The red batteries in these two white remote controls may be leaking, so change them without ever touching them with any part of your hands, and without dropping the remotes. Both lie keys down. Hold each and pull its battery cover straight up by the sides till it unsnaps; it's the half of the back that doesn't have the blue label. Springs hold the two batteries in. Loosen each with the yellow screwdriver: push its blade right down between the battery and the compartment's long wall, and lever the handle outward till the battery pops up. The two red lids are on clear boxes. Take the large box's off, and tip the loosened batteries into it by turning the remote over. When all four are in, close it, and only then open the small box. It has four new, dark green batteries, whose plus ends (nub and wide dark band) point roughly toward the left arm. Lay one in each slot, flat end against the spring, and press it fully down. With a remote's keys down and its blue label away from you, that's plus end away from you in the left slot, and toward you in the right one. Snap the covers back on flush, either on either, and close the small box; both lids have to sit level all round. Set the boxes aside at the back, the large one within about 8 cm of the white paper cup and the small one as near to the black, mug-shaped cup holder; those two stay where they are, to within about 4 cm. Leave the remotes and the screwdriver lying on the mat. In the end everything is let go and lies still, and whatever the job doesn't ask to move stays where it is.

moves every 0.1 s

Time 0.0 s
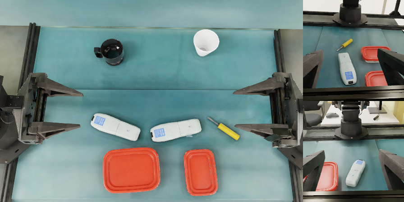C573 R545633288400501505504499600067 L461642289599512501501494400067

L502502496507502504460
L504504492514505508460
L506503489517507509464
L507501489518508508483
L507501489519509508493
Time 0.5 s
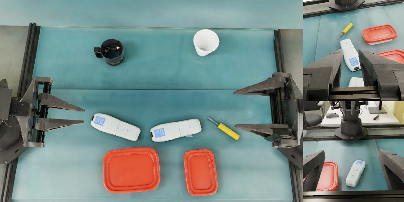C573 R545633288400501505504499600067 L462646286597525496492515401018

L508501489519509508500
L508500489518509508500
L508500489518510508500
L507501489518511508500
L507500489517511507500
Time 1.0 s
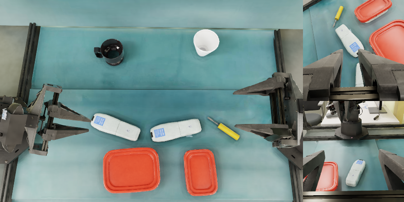C573 R545633288400501504504499600067 L465651282590542492473540413018

L507500489516511507500
L508500489515512507500
L508500489515512507500
L508500489514512507500
L508500489514513507500
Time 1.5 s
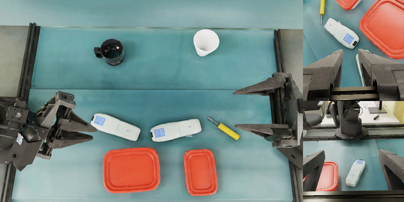C573 R545633288400501504504499600067 L467655278581557488451555433018

L507500489514513507500
L508499489513513507500
L508499488513514507500
L508500489513515506500
L507500489513515506500
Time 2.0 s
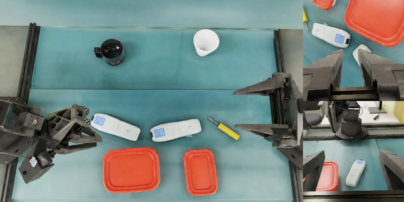C573 R545633288400501504504499600067 L469660274569571485430560460018

L507499489512515506500
L507500488512516507500
L508499488511516507500
L508500489511516506500
L507500488510517506500
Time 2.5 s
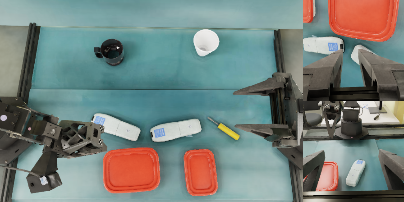C573 R545633288400501504504499600067 L471664270555582485416554492018

L508499488509517506500
L508500488509517506500
L507500488509517507500
L507499488508518506500
L507499488508519506500
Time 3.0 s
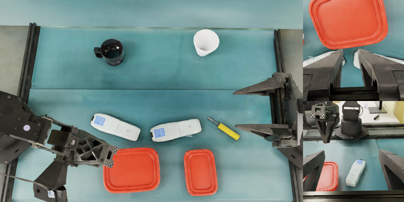C573 R545633288400501504504499600067 L473668265539591485412541525018

L507499489507518506500
L507499488507518506500
L508499488506519506500
L507499488506520507500
L507499488505519507500
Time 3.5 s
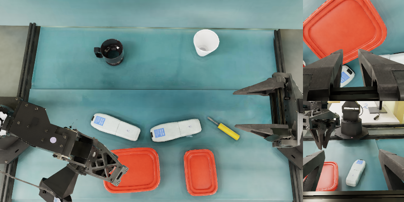C573 R545633288400501504504499600067 L475672261522597487420525555018

L507499488504519506500
L507499487503520506500
L506499487503520506500
L506499488503520507500
L506498487503520507500
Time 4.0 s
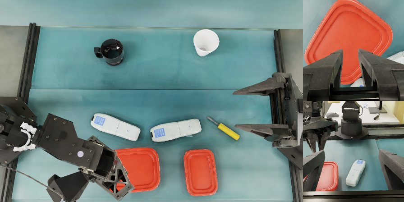C573 R545633288400501504504499600067 L478677257505599490439511579018

L506498487502520506500
L506498487501520506500
L506498488500521507500
L506498489500520507500
L506498488500520507500
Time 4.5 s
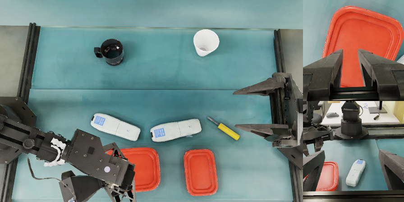C573 R545633288400501504504499600067 L480682253489599494466502594018

L505497489499518506500
L503494491499514504500
L503493492498510502500
L504494493498509501500
L503494493498509501500
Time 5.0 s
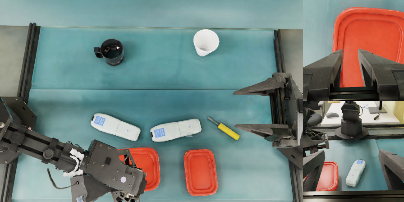C573 R545633288400501504504499600067 L481685250479598497485500599018

L503494493498509501500
L503494493498508501500
L503491495498505500500
L503488496499503499500
L502486497
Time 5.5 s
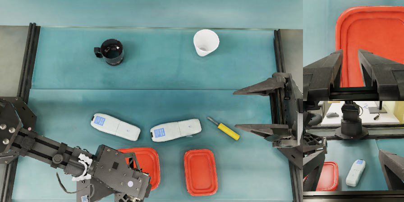C573 R545633288400501504504499600067 L482687249475597498492500600018

L502486497
L502487497
L501487497499501497500
L501488498
L501489498
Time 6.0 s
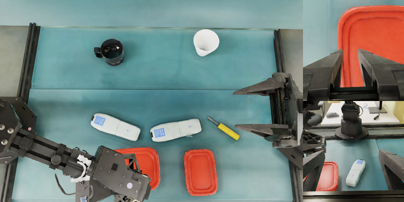C573 R545633288400501504504499600067 L482686248476597498493500600018

L501491500
L501495499
L501497501
hold
hold
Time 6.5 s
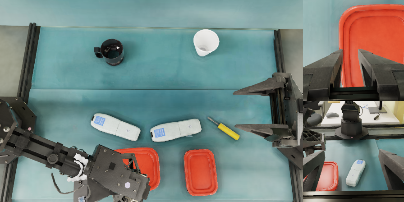C573 R545633288400501504504499600067 L482684248477597497494501600017

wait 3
L499503497500499495500
L497507494500499489500
L493510492501499486500
L490512492502499486500
L492514496501499492500
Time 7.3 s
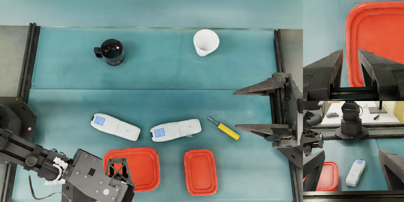C573 R545633288400501504504499600067 L481685245495600497494503600017

L495517500
L496515503
L497514503
L497516504
L496517503501499503500
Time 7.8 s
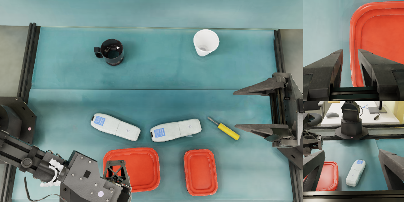C573 R545633288400501504504499600067 L481687244499600496494504600017

L495518504502499503500
L495519504502499503500
L495519504502499503500
L495519504502499504500
L494518504502499504500
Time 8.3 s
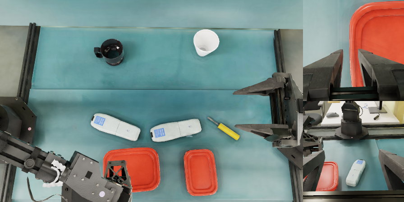C573 R545633288400501504504499600067 L482689244499600497494503600017

L495517503501498504500
L495516503501498503500
L495515504502499504500
L494514504502499504500
L494513504502499504500
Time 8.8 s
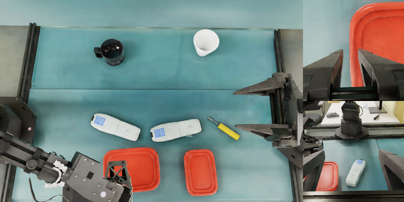C573 R545633288400501504504499600067 L482691244499600497494503600017

L495512504501499503500
L495512504501499503492
L496510503501499503492
L497507502501499502495
L498504502
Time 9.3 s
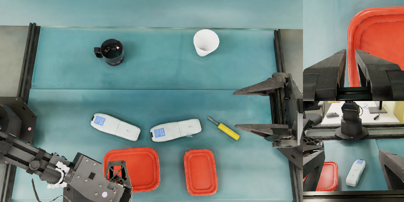C573 R545633288400501504504499600067 L481693245497600498494502600010

L499503502
L499503501
L499502501500499500490
L499501501500500500490
L499500501500500500492
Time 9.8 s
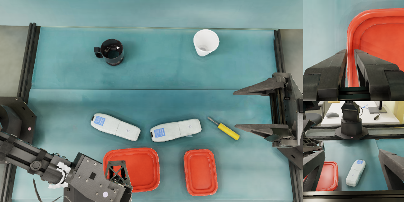C573 R545633288400501504504499600067 L480694245496600498493502600008

L500499500500500500492
L500499500500500500493
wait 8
L501497500
L502494499
L504490498
L505486498
L508481497
L508478496
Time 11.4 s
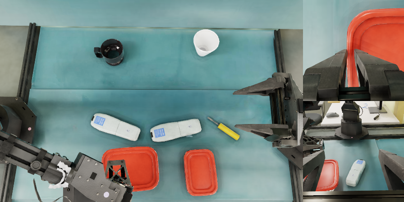C573 R545633288400501504504499600067 L480692245494600499493500600008

L508476496499500497493
L506474496499500497493
L507476499498501496493
L508479503498500496493
L510483505498500496493
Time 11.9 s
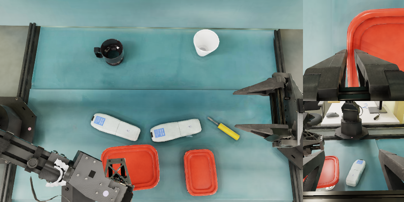C573 R545633288400501504504499600067 L480688247493600499492500600008

L510485506498501496493
L510486505498501496493
L510487504498501496493
L509488504499501497493
L509488503499501497493
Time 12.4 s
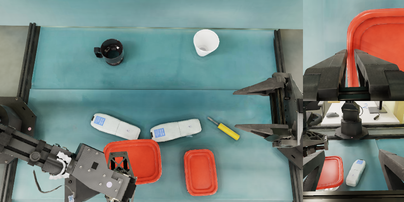C573 R545633288400501504504499600067 L482687250493600499492500600008

L508488500499502496493
L507488498498502496493
L507488497498501496493
L506489497499501496493
L506489498499501497493
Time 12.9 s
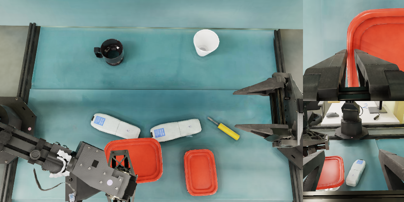C573 R545633288400501504504499600067 L483686251494600499492501600008

L505490497499501497493
L504493498
L502496498
L500499498
hold
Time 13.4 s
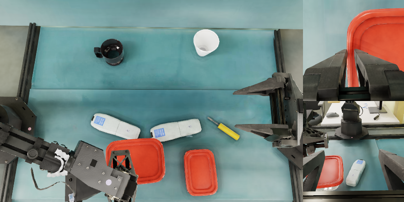C573 R545633288400501504504499600067 L484684250496600498492502600008

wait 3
L496504495
L494509490
L490513486
L488516486
L490513491
L492515497
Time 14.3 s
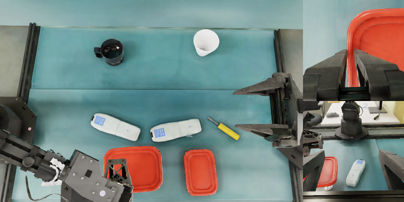C573 R545633288400501504504499600067 L482686245498600497494502600008

L493517501
L493516502
L494516502
L494518502501499503493
L494517502501499503493
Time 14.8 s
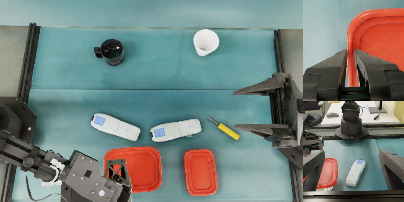C573 R545633288400501504504499600067 L481688245499600497494503600008

L494517502501499503493
L495517502501499503493
L495517502501499503493
L495516502501499503493
L494515502501499504493
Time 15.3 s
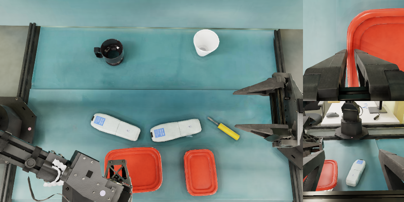C573 R545633288400501504504499600067 L482690245499600497494503600008

L495514502501499504493
L495513502501499503493
L495511502501499503493
L495510502501499503493
L495511503501499503493
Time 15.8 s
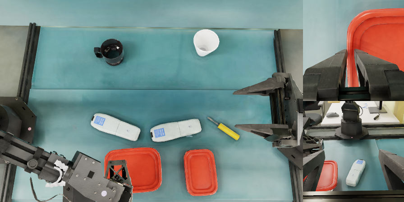C573 R545633288400501504504499600067 L481691245498600497494503600008

L496509502
L497506501
L498503501
hold
hold
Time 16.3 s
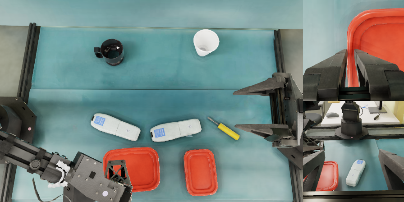C573 R545633288400501504504499600067 L480693245496600498493502600008

hold
hold
L500500500500500500514
L500500501500500500507
hold
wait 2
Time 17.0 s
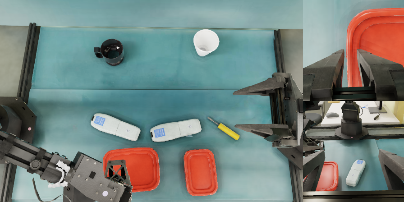C573 R545633288400501504504499600067 L480693245496600498493502600014

hold
hold
hold
hold
L500500500500500500495
L500499500500500500495
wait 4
L500500500500500500495
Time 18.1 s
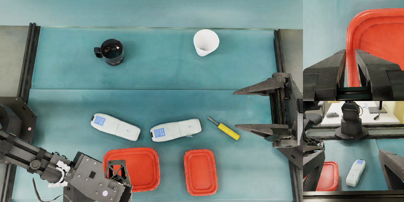C573 R545633288400501504504499600067 L480693245496600498493502600009

L500499500500500500495
L500500500500500500495
L501500499500500500495
L500500500500500500495
L500499500500500500507
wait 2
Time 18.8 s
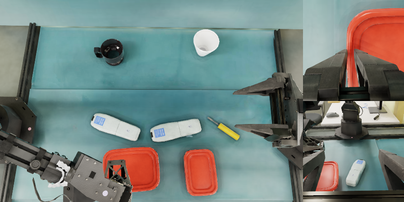C573 R545633288400501504504499600067 L480693245496600498493502600007

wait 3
L501498499
L502494499
L504491499
L506487498
L506484498
L506480497
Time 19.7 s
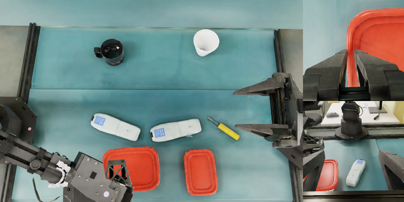C573 R545633288400501504504499600067 L480691245494600499493501600007

L505480498
L503480498
L504482502499500497500
L506484505499500497500
L507487508499500497500
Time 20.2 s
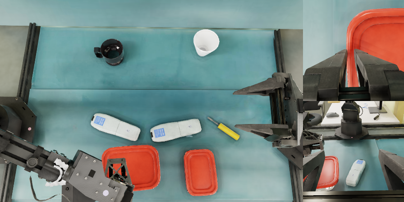C573 R545633288400501504504499600067 L481687246494600499492501600007

L507490508
L507490506499501497500
L507491506
L507491507
L507491506
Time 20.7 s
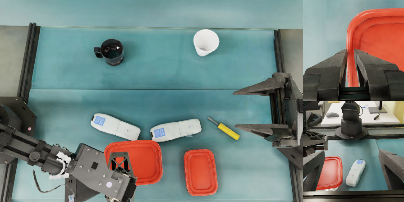C573 R545633288400501504504499600067 L482687250494600499493501600007

L505491503
L505491500
L504491498
L504491498
L503492499
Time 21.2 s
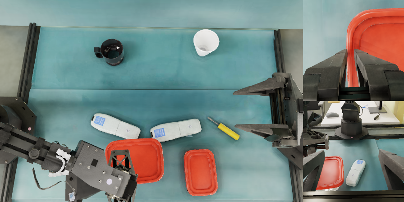C573 R545633288400501504504499600067 L483685250495600498493502600007

L502495498
L501498499
L500500499
hold
hold
R493512493499498495460 L496502497500500500490
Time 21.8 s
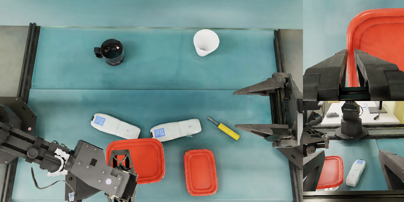C573 R545634288400502504504499600061 L484685250496600498493502600007

R486524486498496491460 L492503493
R481531480497494488460 L488505491
R487518486498496492464 L488506493
R487516487499496493476 L488507493
R484519485499496491493 L486508493
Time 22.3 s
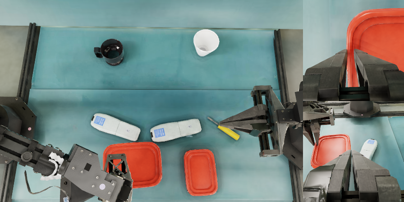C573 R539646282402518498498503600000 L481685248497600497494502600007

R480525481499495489500 L484508491
R479526479499496489500 L483508490
R479525480500497490500 L483509489
R479525479500497490500 L484509491
R479526480500497490500 L487510494
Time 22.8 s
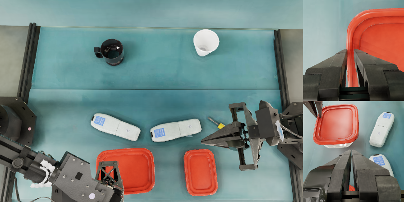C573 R530661274407537493494504600000 L476687244498600497494502600007

R479525480500498491500 L491510498
R479525480501498492500 L493511501
R485514486501498496500 L494510502
R485514486501499496500 L494510501
R483518484501499496500 L495511501
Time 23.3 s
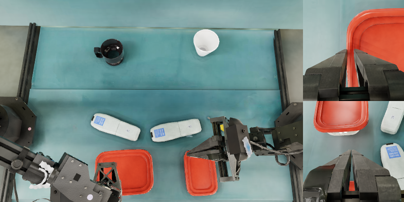C573 R523674267413549492493504600000 L476688243498600497494503600007

R481524479502498494500 L494512501
R485514486501499497500 L494512501501499503494
R484513486501500498500 L494512501501499503494
R481517485502500498500 L494513501501499503494
R480521481502499497500 L494515501502499503494
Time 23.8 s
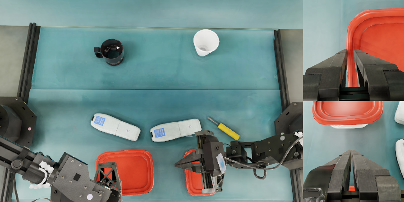C573 R517686261418557493493501600000 L476689243499600497494503600007

R485512485 L494514502502499503494
R484507489501500499500 L493514501502499504494
R482506492 L493514501501499504494
R482505492 L493514501501499504494
R485503492500500501500 L494514502502500503494
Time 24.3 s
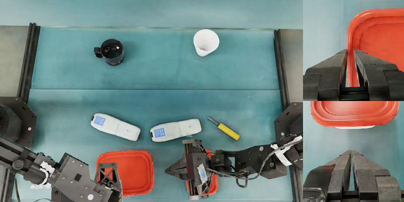C573 R510694258421561495494500600000 L476690243499600497493503600007

R487499493 L493513502502500503494
R488496494 L492514502502499504494
R490496494 L493514501501499504494
R493494496 L493513501501500504494
R494494496 L494512502502500503494
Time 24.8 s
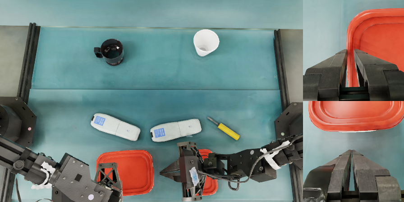C573 R508697257421561496494499600000 L476690243499600497493503600007

R495495496 L494513501502500503494
R496496496 L494513502502500503494
R497495497 L493513501501500504494
R496492496 L494509501501500503494
R497491497 L496505501
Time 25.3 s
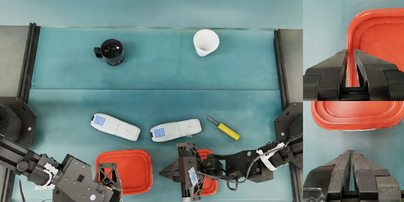C573 R507700257421561496494499600000 L475693243497600498493502600007

R497489497 L498503500
R497488497
R497489497
R497489497
R498490497
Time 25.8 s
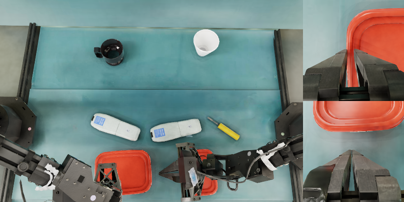C573 R507699257421561495494499600000 L475693243496600498493502600007

R498492498
R499496499
R499497499
hold
hold
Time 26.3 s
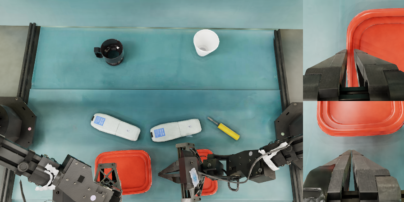C573 R507697256420560495493500600000 L474693243496600498493502600007

hold
hold
R494507501500500503500
R487512500500499506500
R489514501500499505500
R491515502
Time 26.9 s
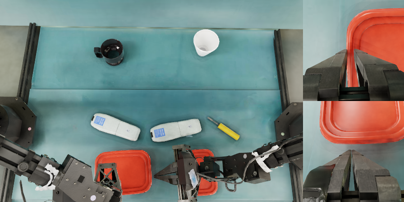C573 R503698255416554493492500600000 L474693243496600498493502600007

R491515504
R494513504
R495512505
R494511504
R495510505
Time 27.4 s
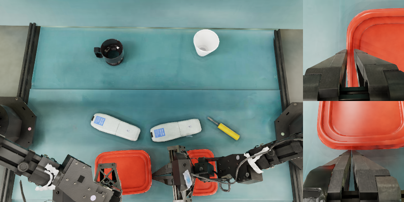C573 R500700255416553493492500600000 L474693243496600498493502600007

R495508504
R495508505
R493506504
R493506505
R493505506
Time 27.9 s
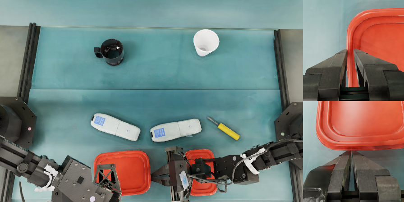C573 R499702254416554492491500600000 L474693243496600498493502600006

R494504507 L502500501
R494502507 L502500501
R495503507 L502499501
R495502507 L502499501
R495502507 L502500502
